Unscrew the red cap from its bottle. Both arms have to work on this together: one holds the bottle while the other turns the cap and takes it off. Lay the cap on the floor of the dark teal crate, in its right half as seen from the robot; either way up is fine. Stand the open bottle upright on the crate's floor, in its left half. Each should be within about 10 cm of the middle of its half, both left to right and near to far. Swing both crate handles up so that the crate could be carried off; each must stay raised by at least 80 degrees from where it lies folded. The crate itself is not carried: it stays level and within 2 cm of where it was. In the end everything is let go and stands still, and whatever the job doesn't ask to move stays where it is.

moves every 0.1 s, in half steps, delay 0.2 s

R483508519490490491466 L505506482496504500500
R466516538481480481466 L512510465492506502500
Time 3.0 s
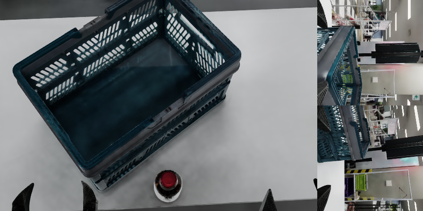C567 R563678292479509597597508521094e587630158 L451679294497496600600499503095e451640157

R451510559478472473470e583508553 L519516445488510503500e444462465
R440514567474466468483e590520579 L524518433486512503500e426454462
R434510568474462468495 L540532438484516503500
R434508568474464468500 L553542447484516501500
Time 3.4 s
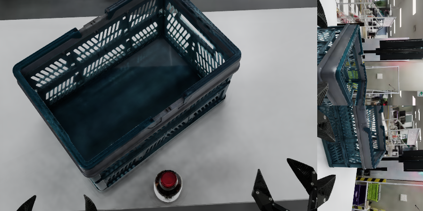C567 R554684302465532588592496538061e599632169 L454682284503503600600501497095e445635152

R435506558476462469500 L562550467484514501500e460492502
R435504548478460467500 L563556480484512501500e453506513
R442506535482460465500 L571554492486514501500
R441502525484458467500 L570554498488514501500
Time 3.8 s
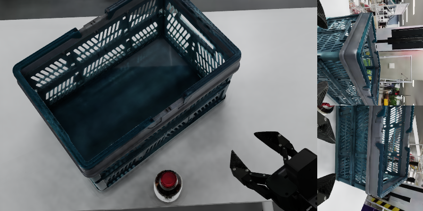C567 R542690312455559567577487563060e611638196 L465692277512515598599501487095e438632150

R443506511486456467500 L566554504490512501500e486530529
R448506505488456465500 L566554508490510501500e482534535
R452510493488454463500 L567554512490512503500
R453508487490454465500 L567552512490510501500
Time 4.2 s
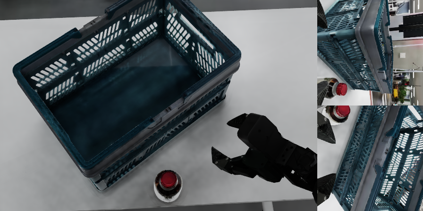C567 R531692314454577544549480585060e614637227 L478704277520524595598501479095e436637155

R457510480492454465500 L565552514488510501500
R455510473492452465500 L567552512488510501500e499536544
R458508470494452466500 L561546514492508502500e491536548
R460508470494452466500 L559546511492510502500
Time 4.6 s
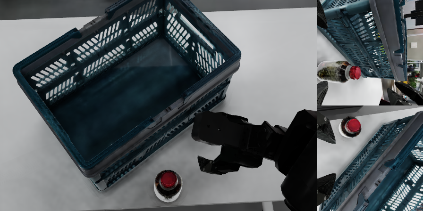C567 R521694308463590523513480597060e609629252 L491715279526532591596501473095e437643161

R460510466494452466500 L548538509492508500500
R464510468494452466500 L538526508494506500500
R466510466494452466500 L520514505e487514525
R464508470496452466500 L510504503e475510523
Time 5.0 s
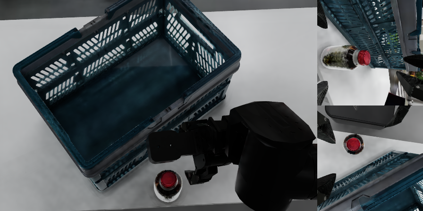C567 R513696300480598508475487596060e597617272 L500723280530537588595500467095e437648168

R471506476496462472500
R479506485497470480500
R492504496499484488500
R498502500500496496500 Le490502507
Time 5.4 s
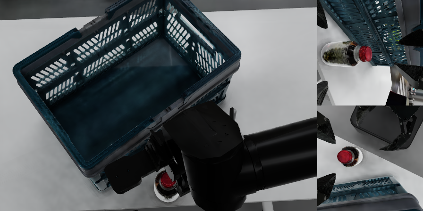C567 R507697295496600501450497586060e583609283 L501723281531537588594500467095e435649171

Le490502507
hold
hold
hold
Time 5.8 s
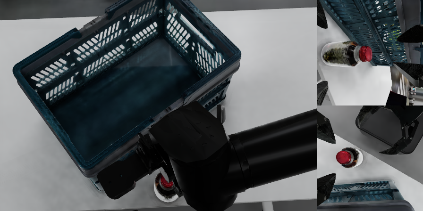C567 R506697294500600501446499584060e579607284 L501723281531537587594500467095e435650172

R502508500 L511512525
R502516498 L521522551
R502522496 L528524572
R502524496 L528528576e522534575
R502522496 L524526569e514530577
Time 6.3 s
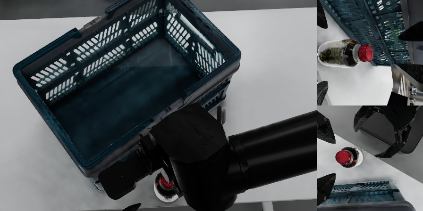C567 R506700294500600501447499585060e579608284 L504727289531538587594500467095e438653178

R502518496 L522520563
R500510496 L514508537
R500504498 L505500512
hold
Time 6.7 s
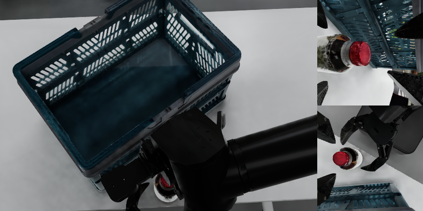C567 R507703294500600501447499585060e579610283 L508731300531537588594500467095e442657189

hold
R500514500 L502500500500500500460
R500528500 L502500500500500500460
R500536496 L500500500500500500460
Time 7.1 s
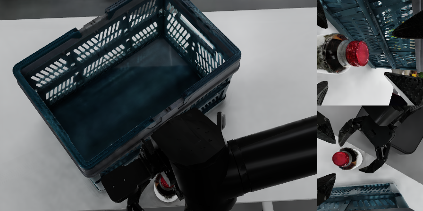C567 R507703294500600501446499584060e579611283 L508731300531537587594500467093e442658190

R500538496 L500500502500500500460e479502519
R500534498 L500500500500500500460e477502523
R502530498 L502500500502502500460
R500516500 L500500500500500500460
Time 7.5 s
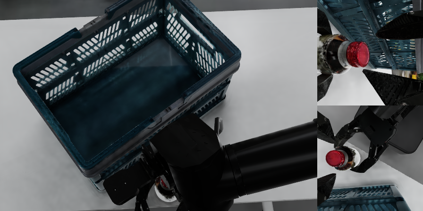C567 R507711294500600501446499584060e578614282 L508731300531537587594500467065e441658191

R500506498
hold
hold
hold
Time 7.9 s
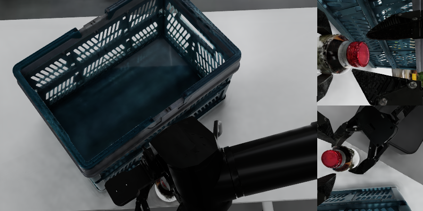C567 R507713294500600501446499584060e578615281 L509731300531537587594500467065e440658192

hold
hold
hold
R502500500500500500460
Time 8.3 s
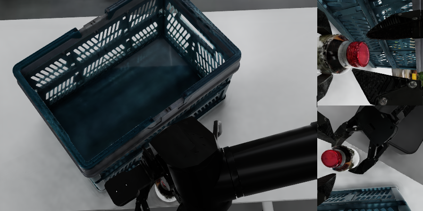C567 R507713294500600501446499584060e578615281 L509731300531537587594500467065e439658192

R504500502500500500460
R504500502500478500460
R504500500500456500464
R504500500500430498464
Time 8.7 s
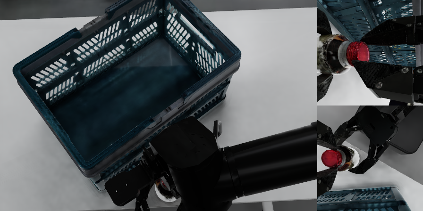C567 R507713294499600500441499581037e579613282 L508731300531537587594500467065e439658192

R504500502500414498464
R506500502502408500490
R504500504502406500490
R504498504500408500490
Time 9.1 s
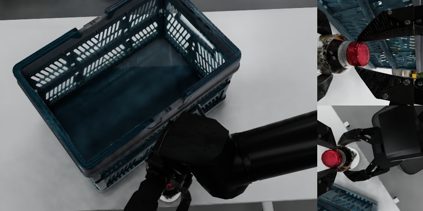C567 R507713293499600500406499535037e579604285 L508731300531537588594500467065e439658192

R502496504500408498490
R502494504500408500490
R500492504500408500490e459480510
R498492504500410500490e458486508
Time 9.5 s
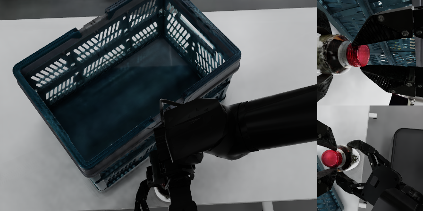C567 R508713294499600500406499467037e575596287 L508731300531537588594500467065e439658192

R496492504500410500490
R496492502500430500490
R494492502500452500490e482500501
R494492500500478502490e500508500
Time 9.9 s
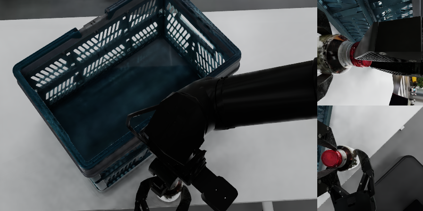C567 R508712294500600500443500418037e567593289 L508731300531537588594500467065e439658192

R492496500
R494498500
R494498500
R494498500
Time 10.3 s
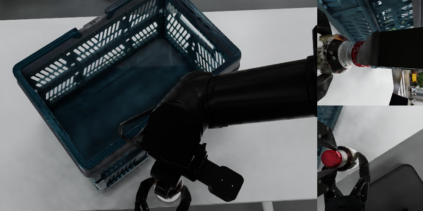C567 R508711294500600500451500413037e566592289 L508731300531537587594500467065e439658192

R494498500
R494498500
R494498500
R498464502
R500430502500502500490
R501408514502524504490
R505406524504544508490e577474492
R506408532503556512490e589482485
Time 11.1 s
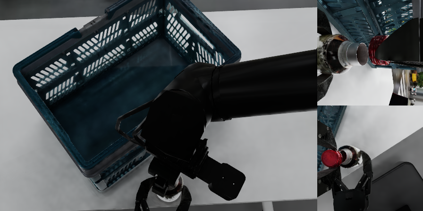C567 R507702294498600499447498415037e569588289 L508731300531537587594500467065e439658192

R499410526501560514490
R500418532501560512490
R498424536501560512490
R497440548503560512490
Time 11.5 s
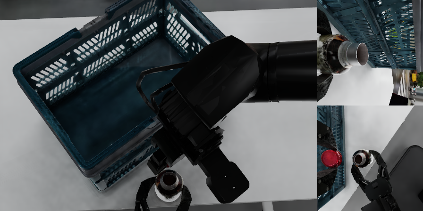C567 R506681301488599504415492448037e586583286 L508731300531537587594500467065e439658192

R495452556503560514490e543512482
R494468566501560514490e529524488
R492478570499560514490
R491492582499560512490
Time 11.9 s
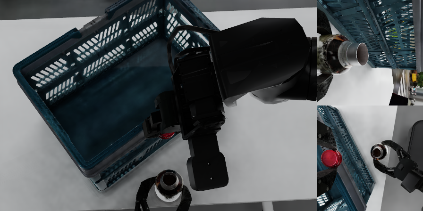C567 R504670313482597513402483490037e594583283 L508731300531537587594500467065e439658192

R493502592501562512490
R491512596501562512490
R486516597499560512490
R486520601499560512490e451550513
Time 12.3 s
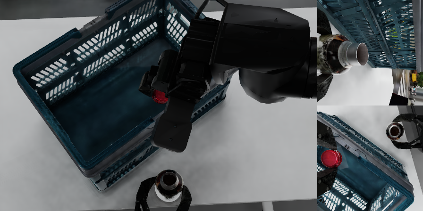C567 R502668329480595522408474528037e592587283 L508731300531537587594500467065e439658192

R486520603499560514490e441554513
R489522584499552512490
R492516568500542508490
R496512534500520504490
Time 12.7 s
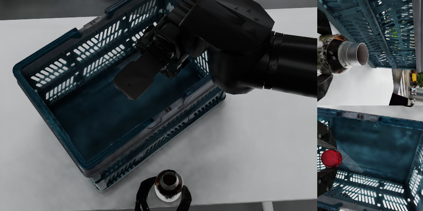C567 R499671350482593531431465563037e583595286 L508731300531537587594500467065e439658192

R501506510
R504504498
R504504498
R504504498
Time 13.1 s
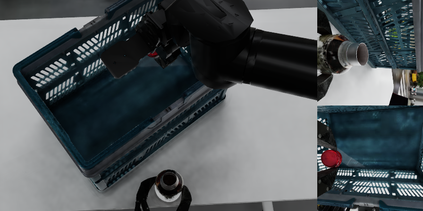C567 R498672357483593534441463572037e577598287 L508731300531537587594500467065e439658192

R504504498
R502504498
hold
hold
hold
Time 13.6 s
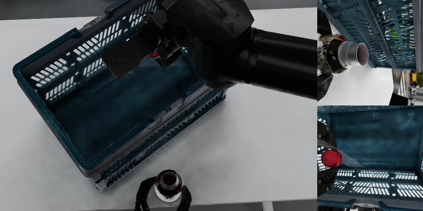C567 R498673357483593533441463572037e577598287 L508731300531537587594500467065e439658192

hold
R500534502
R498568504498500498490
R498606500
R496620502496500498490
R502630500
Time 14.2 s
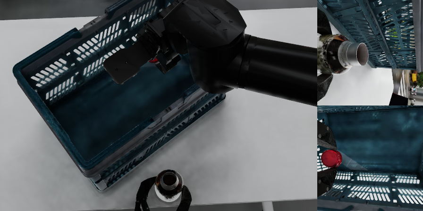C567 R497684357483593533441464572037e574603286 L508731300531537587594500467065e439658192

R502628502
R506628496
R508628492498502498490
R510604493e450556471
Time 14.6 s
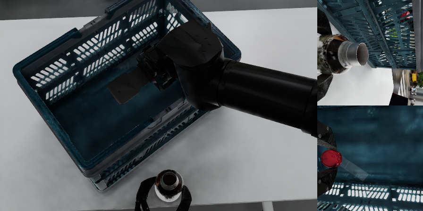C567 R497710358484593532440465572037e565614283 L508731300531537587594500467065e439658192

R510582493e456546471
R506556494
R504542496
R502534498
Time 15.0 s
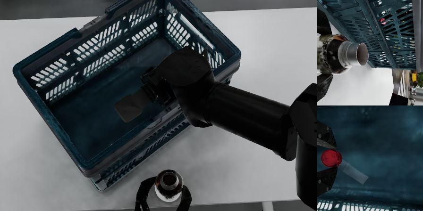C567 R498728356485594531440467573037e556623278 L508731300531537587594500467065e439658192

R504536496
R504522498
R502508500
R498498502
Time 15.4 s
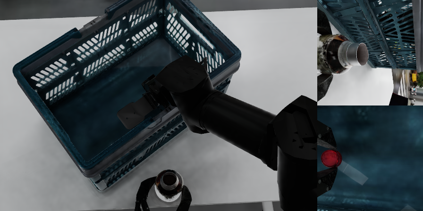C567 R499734355485594531440466573037e552626276 L508731300531537587594500467065e439658192

R496498502
R496498502
hold
hold
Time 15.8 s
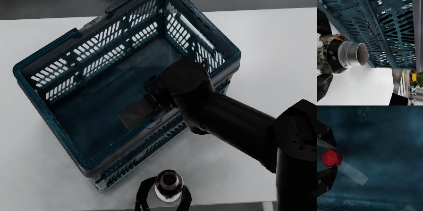C567 R499734355485594531441466573037e552627275 L508731300531537587594500467065e439658192

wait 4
R500500500500500500516 L500500500500500500529
R500500500500500500516 L500500500500500500529
R500500500500500500514 L500500500500500500527
R500500500500500500507 L500500500500500500515
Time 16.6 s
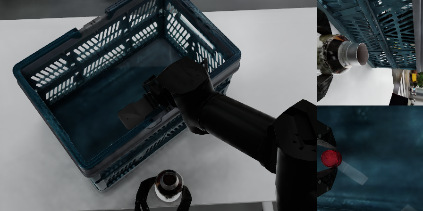C567 R499734355485594531441466573045e552627275 L508731300531537587594500467079e439658192

L500500500500500500505
hold
hold
hold
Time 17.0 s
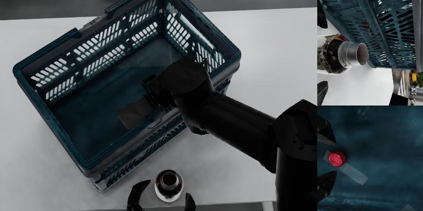C567 R499734356485594531441466573052e552627275 L508731300531537587594500467095e439658192

hold
R498474502 L500498496490504505500
R496448506 L498498492477508509500
R491420514 L498486492469512512500
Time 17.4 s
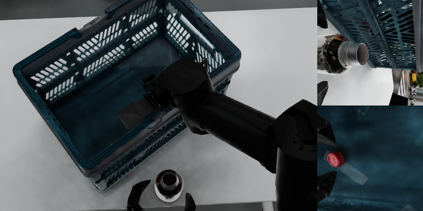C567 R499733355485594531441467573052e554626276 L509733299531542586594501466095e438658192

R489408511 L496484492463512516500
R489386511 L498476496463514518500
R489368511 L496474502463514518500e492508564
R489358511 L496476506465514520500e511512581
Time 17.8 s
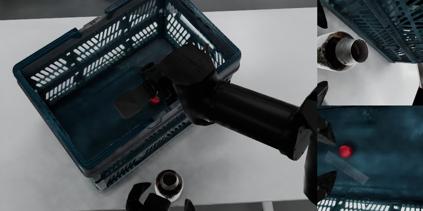C567 R499715356486594530441467574052e563620280 L508733295532567567590500457095e434658196

R492358506 L495478512467514522500
R494360504e535456514 L499478512465512520500
R494360504e527456512 L497480514465510520500
R494384504 L495484514473508518500
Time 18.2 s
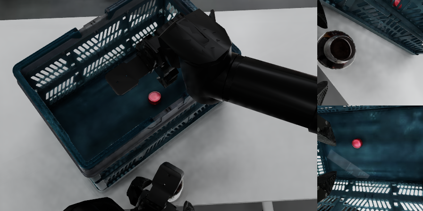C567 R498688357486594531440467573052e572610284 L508731293526587541585500448095e439659211

R498406506 L497488510479506515500e521482593
R500452502 L496496506488504507500e494486564
R500482502 L485500511496502506500e492492532
L490502505
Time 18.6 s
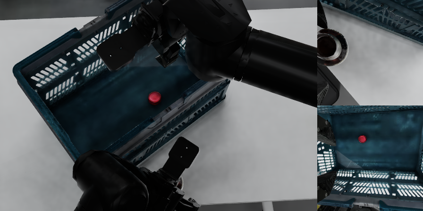C567 R497670358485594531440466573052e575604286 L509728293519594527583499444095e448659225

hold
hold
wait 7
R514500509498516508486 L500500500500500500460
R525500515493530518486 L500500500500500500460
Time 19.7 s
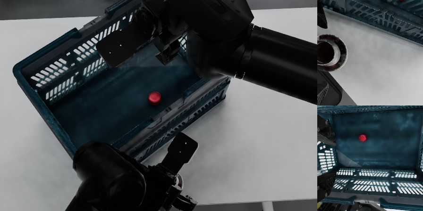C567 R497669358485594531441466573052e575604286 L507728294518595526582500443095e447658228

R537500522489542525489 L500464502500496500460
R541500526488550529500 L498428504500492498460
R544500531488554531500 L495390512502488498460
R544500529486554531500 L493370518504486498460
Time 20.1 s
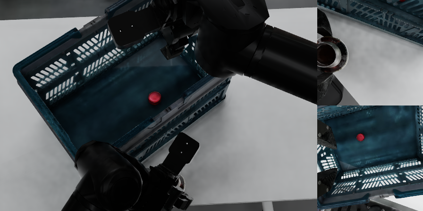C567 R504669362479593530470464588039e578607284 L508722293517595525583500445065e444656231

R544500529488554531500 L499356512504486496460
R544500529488554531500 L493346512504484498490e333370655
R545502527486552531500 L481346509506486504490e353334660
R544498531486552533500 L480350503504488504490e398322636
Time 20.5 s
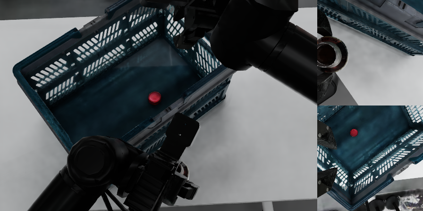C567 R512669367471590532508469595039e580612282 L508702296518594528588497453065e435649241

R544500529488554533500 L477356519508490504490e438336601
R544500529488554531500 L478364533508490502490
R543502526486552531500 L463384556506488500490
R542500528486554533500 L448400575504486500490e465402518
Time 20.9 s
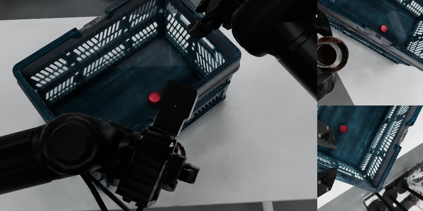C567 R523669374464585538553486583039e579618280 L504670298513594531593499463065e414617266

R537502522488546527500 L432434596502486500490e463412508
R527502516491534522500 L426458608504490500490
R514500509495518512500 L416486609500490502490
R504502502498506506500 L420494608498490500490
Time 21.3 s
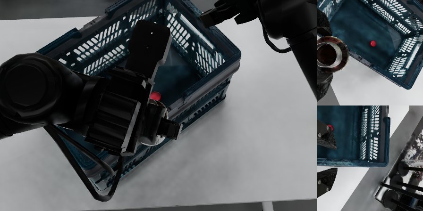C567 R530668379461581543578504563039e575622278 L491657315510594533595500470064e409601269

L422512606498490500490e500464506
Re510494503 L422528604500488500490e507474510
Re512492503 L433564584500488502490
R506500504 L454590564498488502490
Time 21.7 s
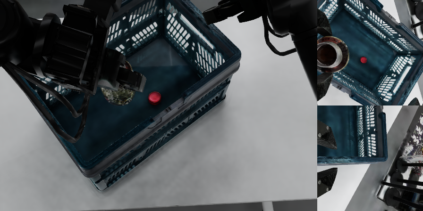C567 R530668379460581543579507561039e575622278 L475660336508594532597500476064e408596270

L478618529494490500490
L489628513496490500490
L498634502496492500490
L502634500498494500490
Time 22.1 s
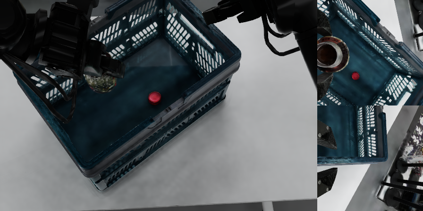C567 R531668379460581544579506560039e575622278 L468678345505595532599500483064e411600271

L502632498e536568494
L504632494e542568494
Re512492503 L510612495
Re514490503 L508592496
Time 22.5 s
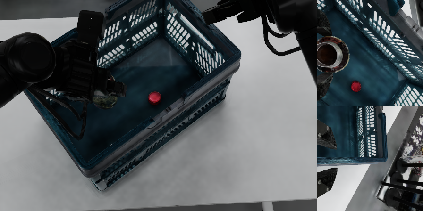C567 R531668379460581544579506560039e576621279 L467709346503595532599501487064e417613270

R506498500 L506562498
L504544496
L508532500
L508532500
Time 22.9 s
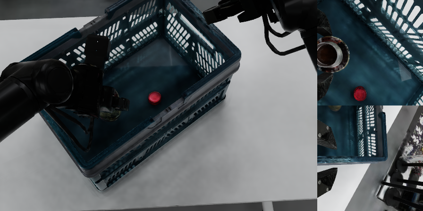C567 R531668379461581544579506560039e577620279 L467723346504595531599501487064e423619270

L508518500
L506506500
L506504496
L506504496
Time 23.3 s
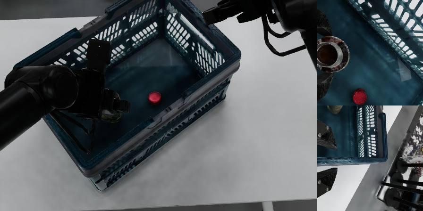C567 R531669379460581544579506560039e577620279 L467726346504595532599500487065e425621270

L506504496
L506504496
L506504496
L506504496
L504504496498500500517
L504504496498500500517
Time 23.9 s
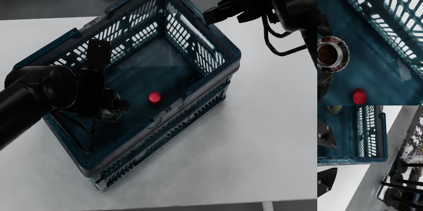C567 R531668379460581544579506560039e578620279 L467726346504595532599500487064e425621270

L504502496498500498515
L506500496500500498508
L504500498
hold
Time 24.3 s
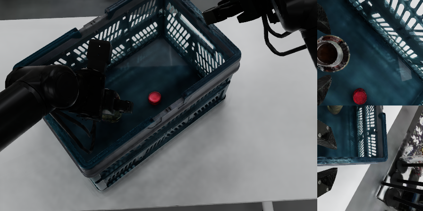C567 R531668379460581544579506560039e578620279 L468727346504595531599500487080e426621270

hold
hold
L500474500
L500448500
L502426506
